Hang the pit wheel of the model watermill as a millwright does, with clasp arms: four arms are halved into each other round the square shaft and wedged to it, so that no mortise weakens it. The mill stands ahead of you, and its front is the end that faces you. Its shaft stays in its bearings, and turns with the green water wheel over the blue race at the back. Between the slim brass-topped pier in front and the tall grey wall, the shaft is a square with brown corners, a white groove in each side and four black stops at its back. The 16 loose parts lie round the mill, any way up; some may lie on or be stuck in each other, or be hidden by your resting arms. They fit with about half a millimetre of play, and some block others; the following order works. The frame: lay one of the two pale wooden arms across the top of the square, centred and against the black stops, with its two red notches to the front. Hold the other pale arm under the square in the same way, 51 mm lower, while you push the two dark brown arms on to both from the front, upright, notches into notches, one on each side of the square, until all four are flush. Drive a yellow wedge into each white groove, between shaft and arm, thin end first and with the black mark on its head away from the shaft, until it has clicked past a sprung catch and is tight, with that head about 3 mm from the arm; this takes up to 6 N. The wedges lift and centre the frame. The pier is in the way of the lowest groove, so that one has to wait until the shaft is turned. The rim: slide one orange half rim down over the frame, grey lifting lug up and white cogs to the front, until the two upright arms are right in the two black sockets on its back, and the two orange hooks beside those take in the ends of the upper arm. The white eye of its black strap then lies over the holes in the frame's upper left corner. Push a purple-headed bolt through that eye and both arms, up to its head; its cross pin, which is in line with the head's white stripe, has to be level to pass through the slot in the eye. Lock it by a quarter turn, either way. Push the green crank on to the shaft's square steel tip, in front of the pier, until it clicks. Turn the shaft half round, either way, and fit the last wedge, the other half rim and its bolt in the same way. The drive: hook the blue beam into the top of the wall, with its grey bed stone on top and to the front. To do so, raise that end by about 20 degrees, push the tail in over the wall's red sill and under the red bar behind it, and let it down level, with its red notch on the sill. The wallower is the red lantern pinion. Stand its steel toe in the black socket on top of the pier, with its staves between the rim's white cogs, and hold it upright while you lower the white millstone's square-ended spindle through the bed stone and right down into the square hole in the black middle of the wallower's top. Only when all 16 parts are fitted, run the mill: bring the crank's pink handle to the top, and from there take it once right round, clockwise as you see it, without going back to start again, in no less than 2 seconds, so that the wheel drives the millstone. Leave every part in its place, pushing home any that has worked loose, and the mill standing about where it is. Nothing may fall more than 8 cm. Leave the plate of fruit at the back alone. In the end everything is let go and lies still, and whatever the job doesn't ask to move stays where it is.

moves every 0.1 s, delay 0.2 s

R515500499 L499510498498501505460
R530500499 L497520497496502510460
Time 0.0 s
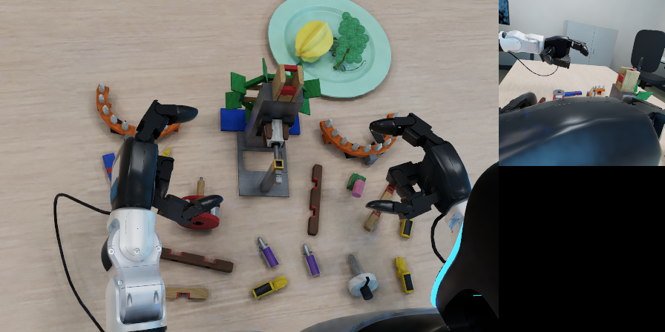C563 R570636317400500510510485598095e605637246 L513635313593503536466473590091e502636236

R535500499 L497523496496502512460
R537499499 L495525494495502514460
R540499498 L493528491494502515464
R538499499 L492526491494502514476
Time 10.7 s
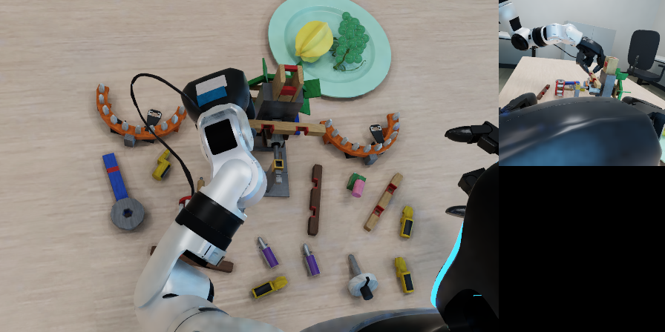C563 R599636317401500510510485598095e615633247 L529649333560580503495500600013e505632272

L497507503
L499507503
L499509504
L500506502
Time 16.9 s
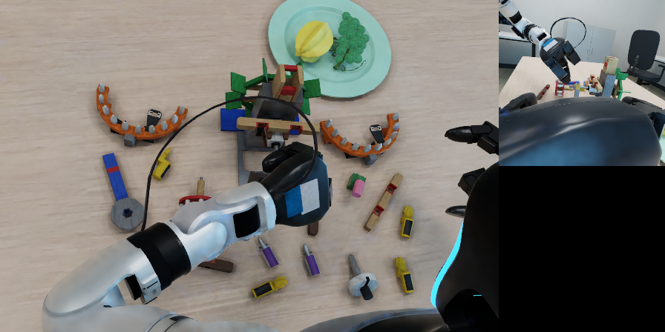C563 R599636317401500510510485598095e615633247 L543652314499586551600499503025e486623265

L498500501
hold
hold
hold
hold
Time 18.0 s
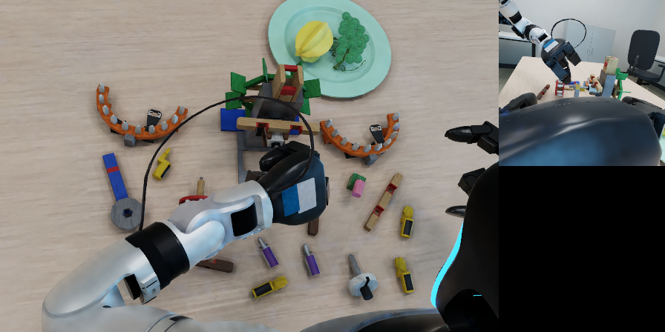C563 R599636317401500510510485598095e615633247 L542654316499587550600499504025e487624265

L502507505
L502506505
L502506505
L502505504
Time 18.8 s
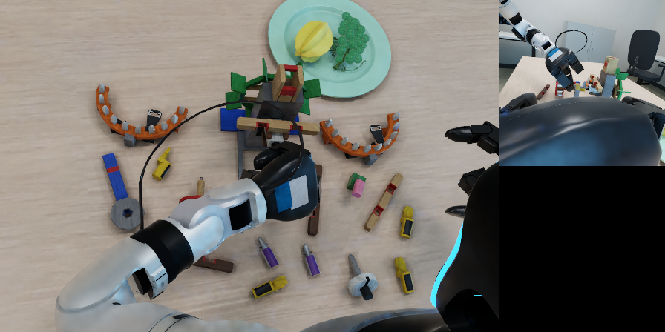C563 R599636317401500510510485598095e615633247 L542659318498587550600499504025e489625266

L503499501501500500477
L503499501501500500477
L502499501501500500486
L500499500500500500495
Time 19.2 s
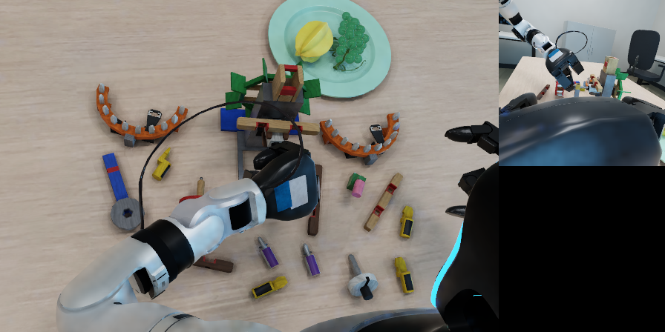C563 R599636317401500510510485598095e615633247 L542659318499587550600499504008e489625266

L500499500500500500495
L500499500500500500495
L500500500500500496495
L500500500500500490495
L500500501501500486495
L499500501500500485495
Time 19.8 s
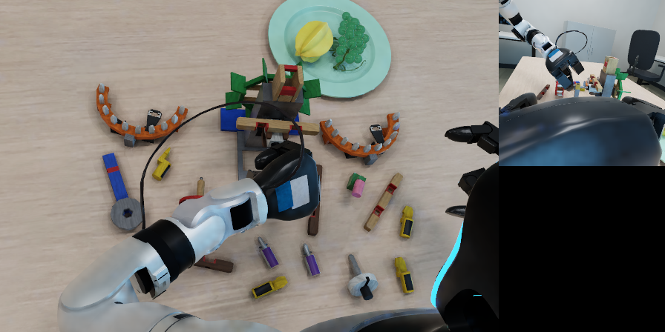C563 R599636317401500510510485598095e615633247 L542659318502586551600495504008e489626266

L499500500500500485495
L499500500499499485495
L499500500499499485495
L499500500499499485495
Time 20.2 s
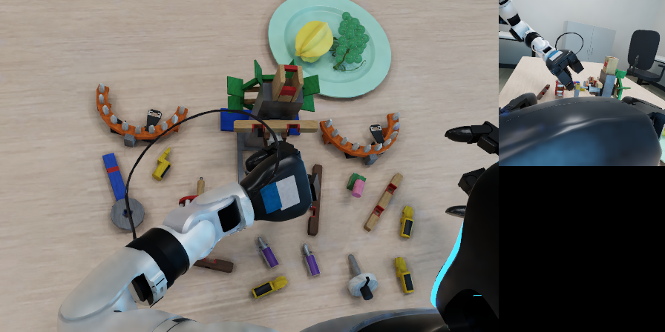C563 R599636317401500510510485598095e615633247 L542659318517584552598478503008e490627264

L499500500499500490495
L499500500499499494495
hold
hold
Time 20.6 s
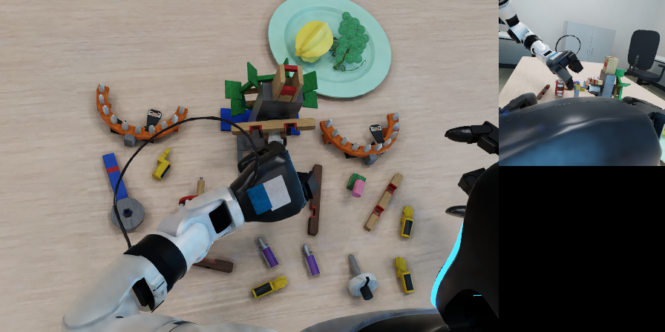C563 R599636317401500510510485598095e615633247 L542659318527581552594467503008e490628263

hold
L499500500499499499521
L499500500500500499521
L499500500500500499515
L500501499500500500511
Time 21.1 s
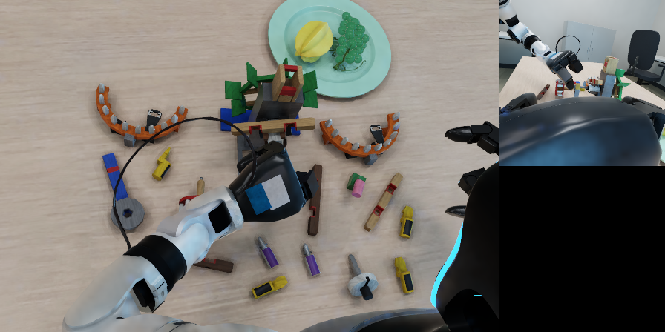C563 R599636317401500510510485598095e615633247 L542658318528581552594465504013e490628263

L500501500500500500509
L500500500500500500507
L501500500500500501506
L501500500500500500505
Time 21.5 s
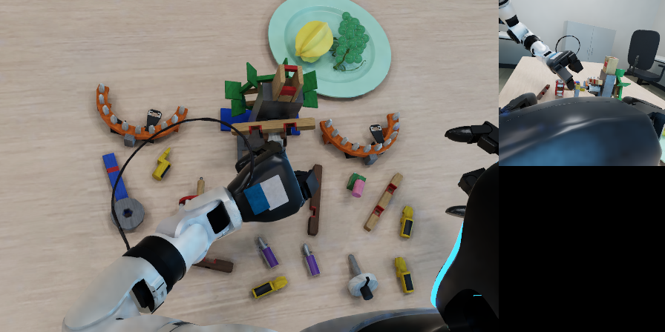C563 R599636317401500510510485598095e615633247 L542659318528581552594465504019e490628262

L501500500500501500505
L499491494500501500505
L495483489500501501505
L494478486498498500500
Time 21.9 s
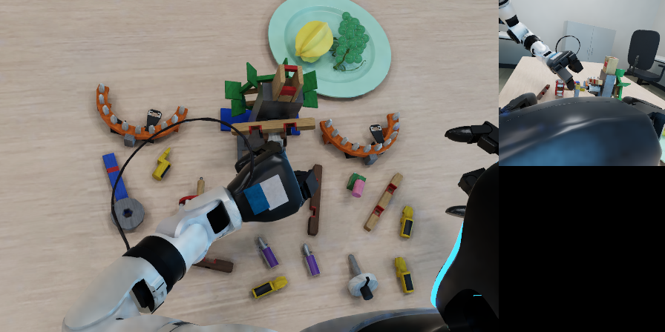C563 R599636317401500510510485598095e615633247 L541658317527581551594466504020e489627261

L495479487495495498500
L493485489491489495500
L489490491488485494500
L484496491486483494500
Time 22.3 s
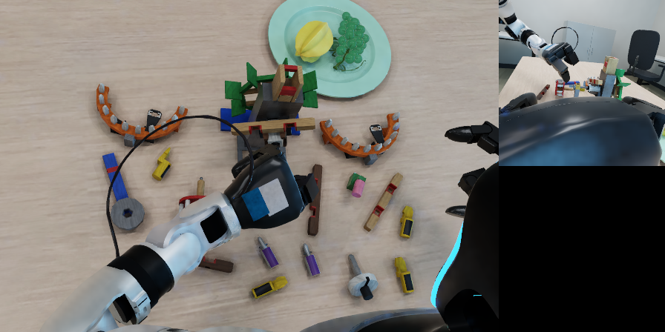C563 R599636317401500510510485598095e615633247 L539652312525585547592465514020e485625256

L480500491486483494500
L476504491486483494500
L474507491486483494500
L471509491486483495500
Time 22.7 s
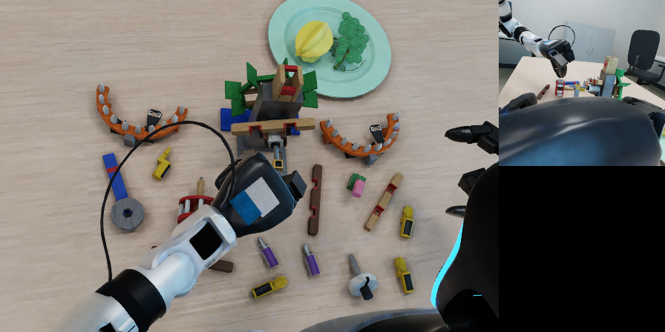C563 R599636317401500510510485598095e615633247 L533653309523590538585463536020e483624250

L470510491486483495500
L468512490486483495500
L467513489486483494500
L467513489486483494500
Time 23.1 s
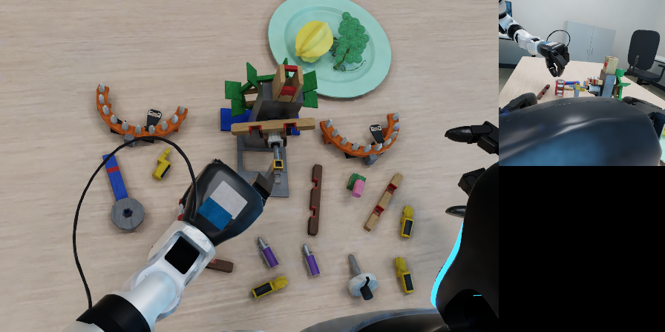C563 R599636317401500510510485598095e615633247 L522657305522594526573466560020e481621244

L466513490486483495500
L467514490486483495500
L468514490486483495500
L479510493490488497500
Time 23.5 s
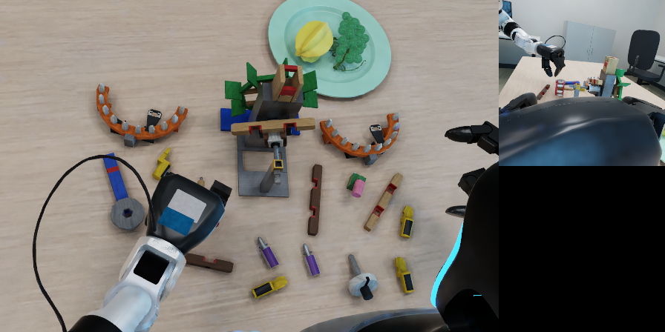C563 R599636317401500510510485598095e615633247 L511662300526596514556473578020e480618239

L481509493490489498500
L481510492489489498500
L482510492490489498500
L485510494490489498500
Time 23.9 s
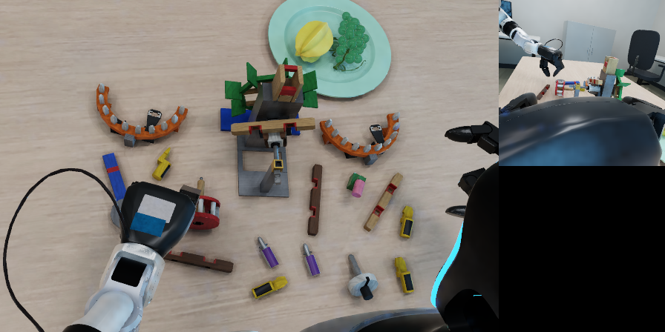C563 R599636317401500510510485598095e615633247 L505665297530595507543481588020e479617237

L488511494490489498500
L489511493491490498500
L491508495493492498500
L493508495493492499500
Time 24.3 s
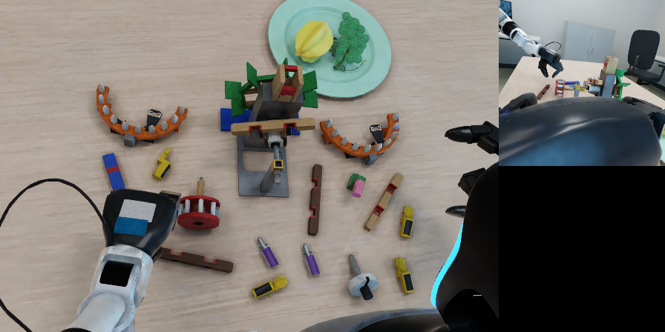C563 R599636317401500510510485598095e615633247 L501668296533595501531488594020e480617236

L495510495492492498500
L496510496491491498500
L497510496491491498500
L497508496494494500500
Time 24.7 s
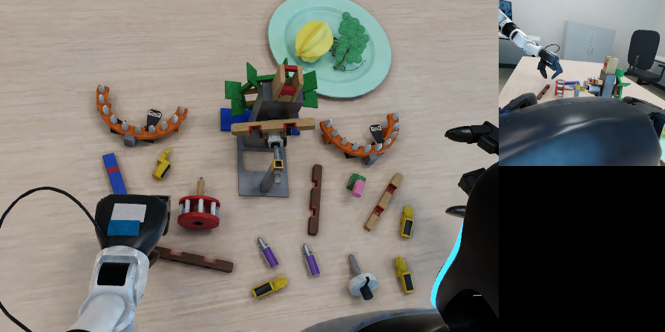C563 R599636317401500510510485598095e615633247 L500670295536593497521495598020e481619236

L498505496497498501500
L498503496
L498503497
L498503497
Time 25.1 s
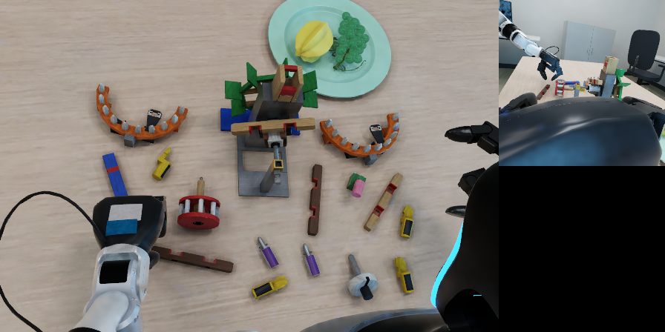C563 R599636317401500510510485598095e615633247 L500671295538592495516499599020e481620236

L498502497
L499502497
L499501498
hold
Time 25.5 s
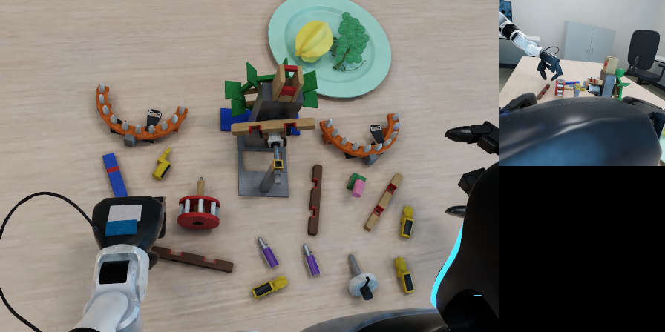C563 R599636317401500510510485598095e615633247 L499672295537593494516499599020e481620236

hold
L502507499
L505512498
L506514499
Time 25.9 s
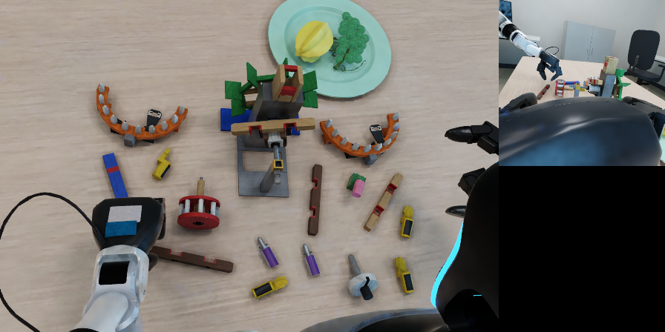C563 R599636317401500510510485598095e615633247 L500673294537593493517500599020e482621236

L505512500
L504509500
L504508500
L504507501
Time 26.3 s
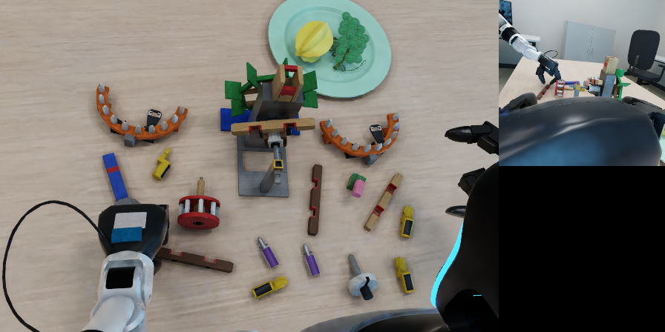C563 R599636317401500510510485598095e615633247 L501677293537593493517501599020e483623236

L504507501
L504506500
L504504501
L503502501
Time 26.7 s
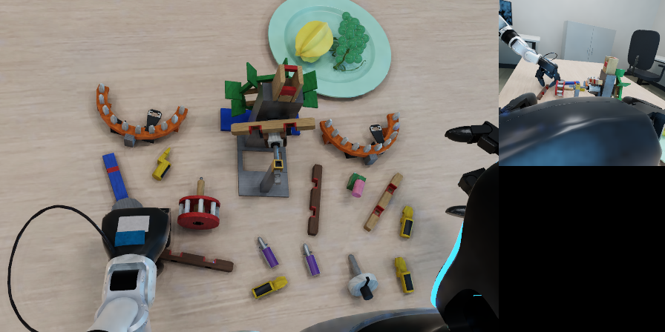C563 R599636317401500510510485598095e615633247 L502680293536593493517501599020e484624237

L502501502
L502501501
L502501501500499499478
L502501501500499499478
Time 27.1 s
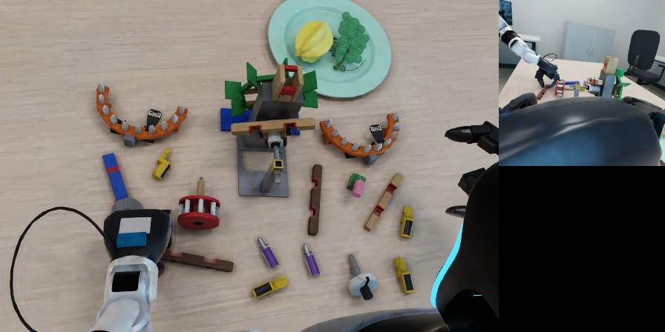C563 R599636317401500510510485598095e615633247 L502680293536593494517500599021e484624237

L502501501500499499484
L502501501500499499488
L502501501500499499488
L502501501500499499488
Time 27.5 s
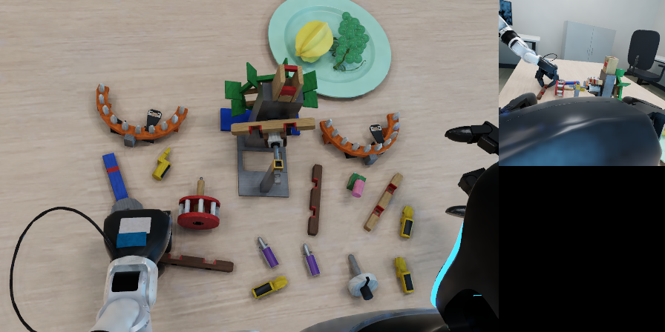C563 R599636317401500510510485598095e615633247 L502680293536593493517500599015e484624237

L502501501
L502501501
L502501501
L502501502
L502501501
L502501501
L502501501
L502501501
L502501501
L502501501
L502501501
L502501501
L502501501
L502490501
L502480501
L501475502501503498490
L499475505503506498490
L492484504503512498490
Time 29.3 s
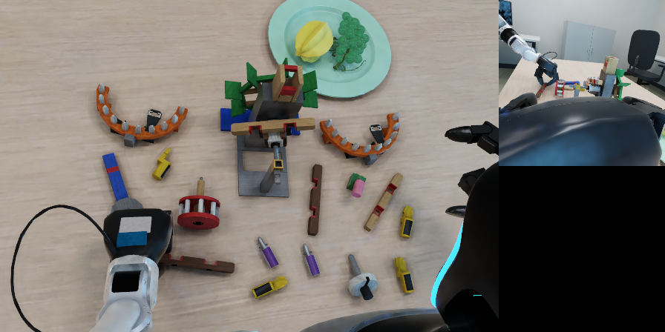C563 R599636317401500510510485598095e615633247 L502675293536593492519501598015e482621236

L486490504504516497490
L478496504504516497490
L477498504503513497490
L479498504503510497490
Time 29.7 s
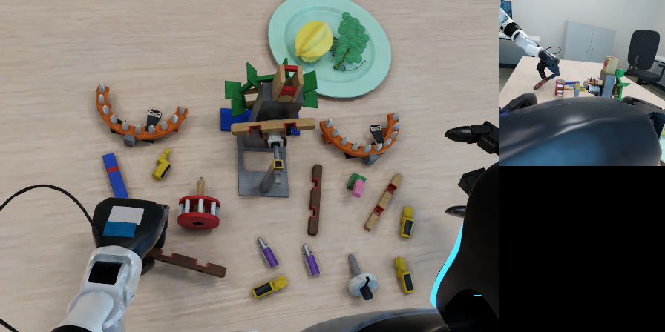C563 R599636317401500510510485598095e615633247 L497672293535593489535498594015e479616238

L487498504502506497490
L489498503502505498490
L490499503502504498490
L488499503502504499490
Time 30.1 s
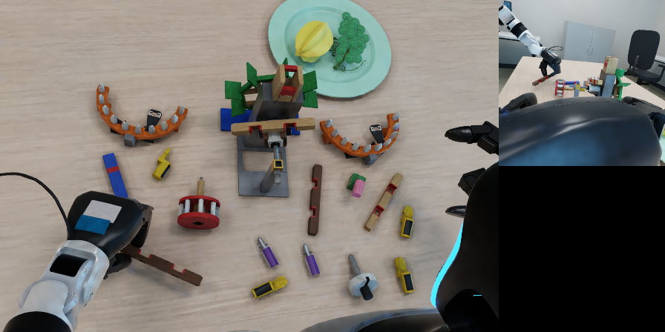C563 R599636317401500510510485598095e615633247 L491672294535593487545495589015e477614241

L489499503502504499490
L490499502501504500490
L490499502501504500490
L490499502501503500490
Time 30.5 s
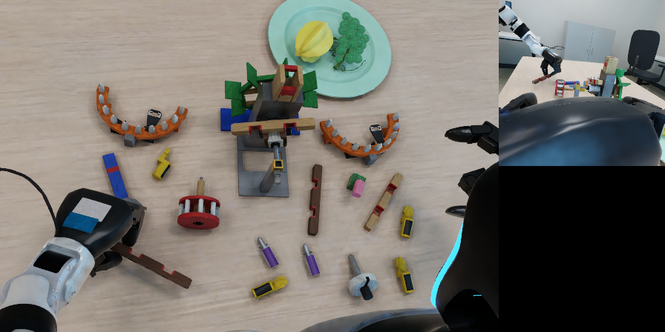C563 R599636317401500510510485598095e615633247 L488672294535593486551494586015e476614243

L492499503
L495498502
L497498503
L497497503
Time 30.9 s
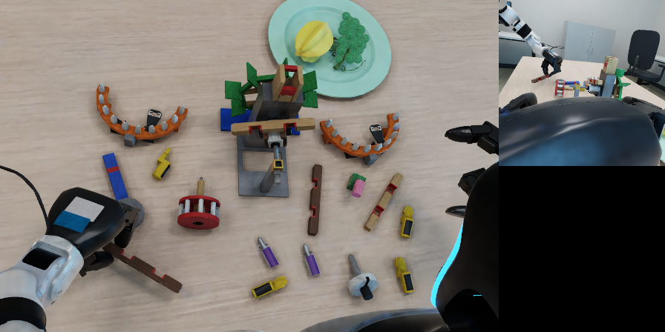C563 R599636317401500510510485598095e615633247 L486672294534593485554494584015e476614245

L498498503
L498498504
L498498503
L499498502
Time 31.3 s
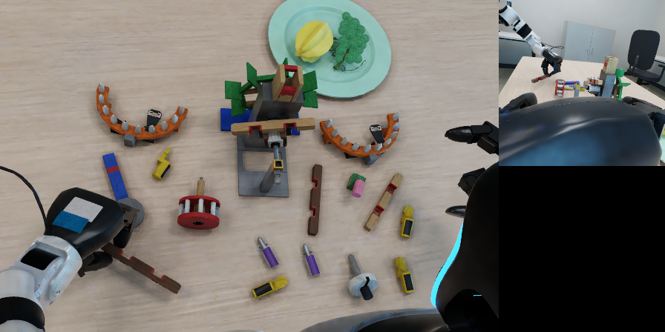C563 R599636317401500510510485598095e615633247 L486672294534593485554494584015e476614245

L500499502
L500499501
hold
hold
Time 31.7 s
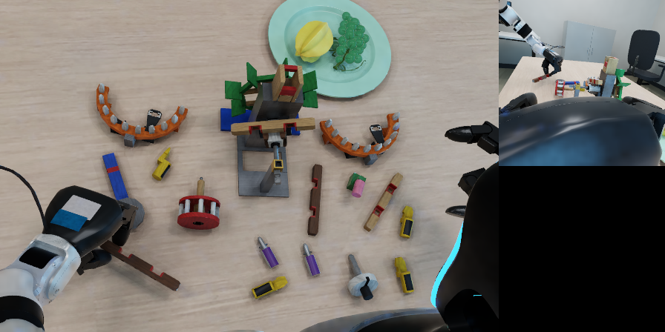C563 R599636317401500510510485598095e615633247 L485672295535593486553493584015e476614247

hold
L496501501498505501490
L492503501496509503490
L489506498494512505490
L489509494492512505490
L493517494494507503490
L496526493496503501490
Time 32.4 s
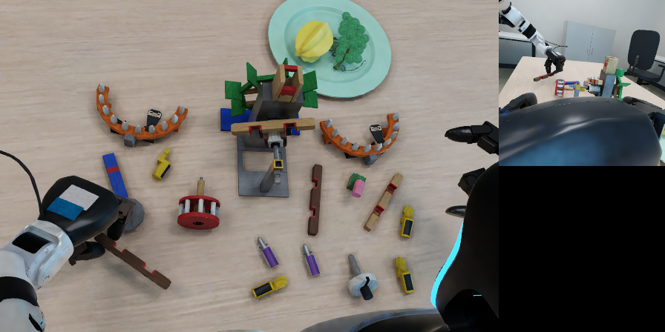C563 R599636317401500510510485598095e615633247 L482672297529593479563498578015e477615251

L497523492497501501490
L497514493497501502490
L498507494497501501490
L501506497
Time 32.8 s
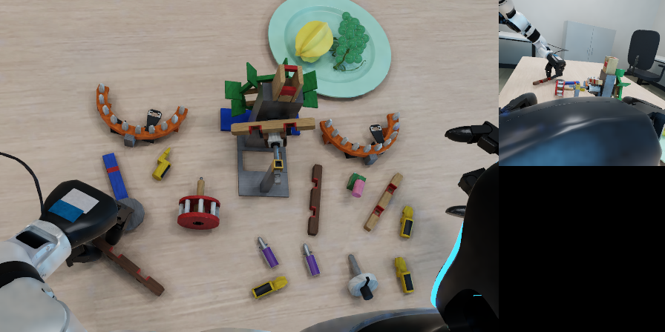C563 R599636317401500510510485598095e615633247 L482678295528593476564500576015e480618257

L500504498
L500503497
L501502498499501501514
L501502498499501501514
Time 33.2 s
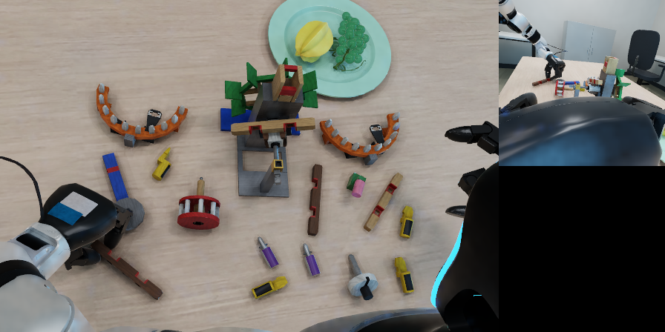C563 R599636317401500510510485598095e615633247 L482679295528593476565500576015e480619258

L501502498499501501510
L500501499500500500507
L500501499500500500505
L500500500500500500505
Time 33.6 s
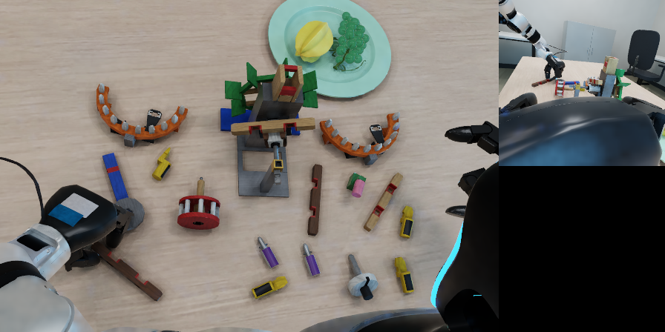C563 R599636317401500510510485598095e615633247 L482679295527593475565501576019e480619257

hold
L498495501
L496489503
L494476506
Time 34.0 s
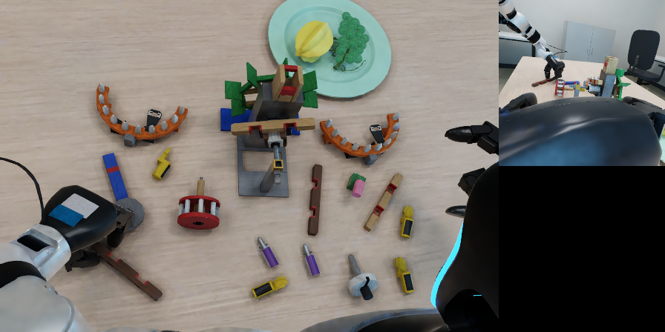C563 R599636317401500510510485598095e615633247 L481679295527593475565502576020e479618257

L493467508502500500500
L503468502507500505500
L514474497512500510500
L524481496517499513500
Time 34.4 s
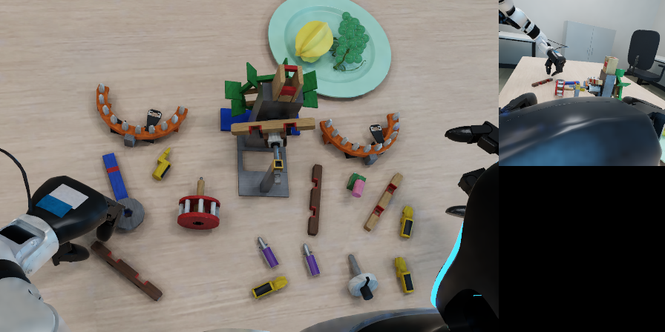C563 R599636317401500510510485598095e615633247 L478671294524594474565505576020e477612252

L528484500520499514500
L527488497521499515500
L525489495521500516500
L525490493520500516500
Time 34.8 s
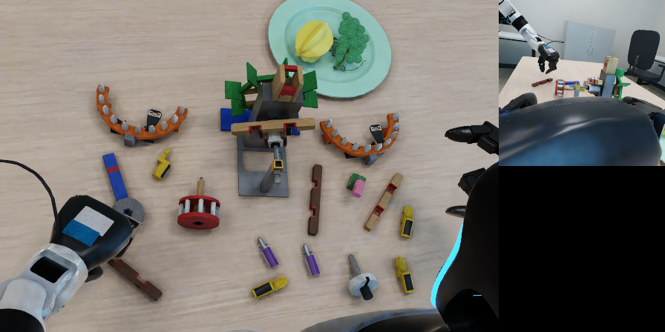C563 R599636317401500510510485598095e615633247 L487668287505599490562505578020e475607237

L525491490519500517500
L525493486518500517500
L525494484517500517500
L517495489512500512500
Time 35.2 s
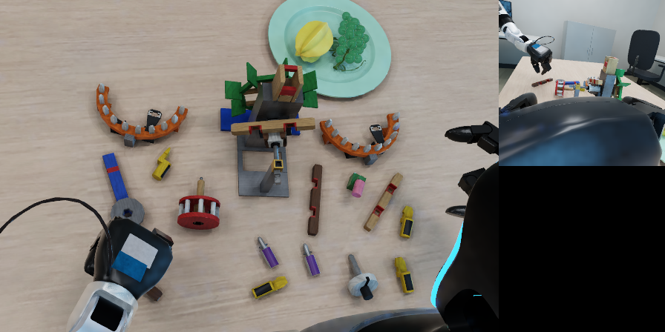C563 R599636317401500510510485598095e615633247 L495667283488599507561502580020e478609229

L515496490511501511500
L515498489510501510500
L516499487509500510500
L510499491506501507500
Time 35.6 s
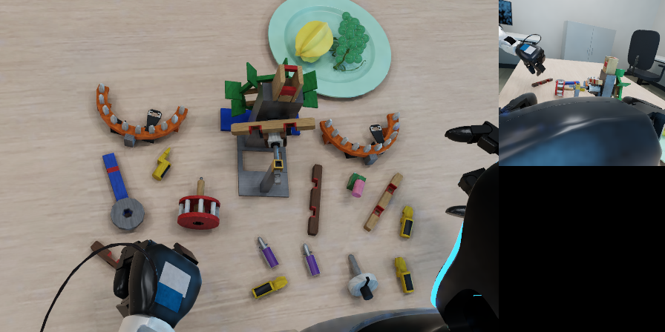C563 R599636317401500510510485598095e615633247 L501666279472594521559500581020e484614222

L507503493505501505500
L505506495504501504500
L506507495504501504500e504508502
L505507496504501504500e502507505
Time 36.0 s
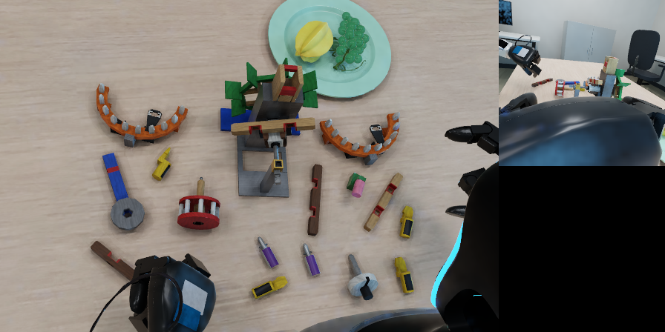C563 R599636317401500510510485598095e615633247 L503668278465590525559500581020e488617220

L505507495503501504500
L505508494503500503500
L506505495503501502500
L506502496
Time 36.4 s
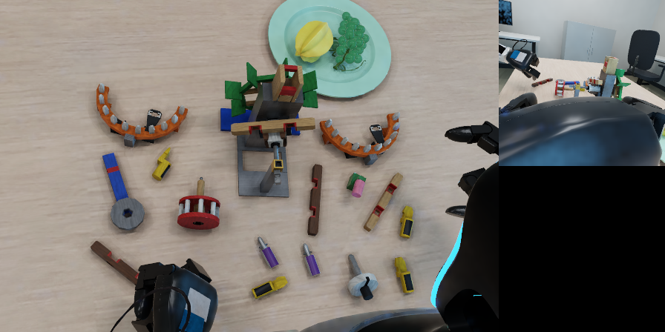C563 R599636317401500510510485598095e615633247 L503671277460587529559500581020e489620221

L506500497e499501502
L506499498e499501503
L505499497
L504500496
